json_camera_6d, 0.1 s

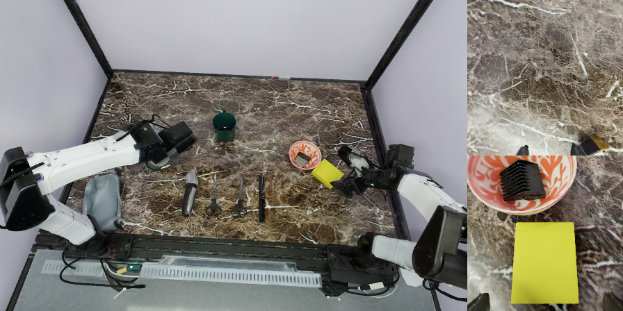R 365 65 881, -46 -4 89, 72 -60 35, 91. L -223 -1 822, -21 1 98, 91 -36 20, 32. Camera 866, 1 -48 -88
{"right": {"position": [0.365, 0.065, 0.881], "rotation": [-0.523, -0.796, -0.304, 0.716, -0.604, 0.349], "gripper": 0.091}, "left": {"position": [-0.223, -0.001, 0.822], "rotation": [-0.352, -0.933, -0.069, 0.911, -0.359, 0.204], "gripper": 0.032}}

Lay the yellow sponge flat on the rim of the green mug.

{"right": {"position": [0.365, 0.066, 0.881], "rotation": [-0.523, -0.797, -0.302, 0.715, -0.603, 0.354], "gripper": 0.091}, "left": {"position": [-0.233, -0.003, 0.819], "rotation": [-0.362, -0.931, -0.056, 0.906, -0.365, 0.213], "gripper": 0.032}}
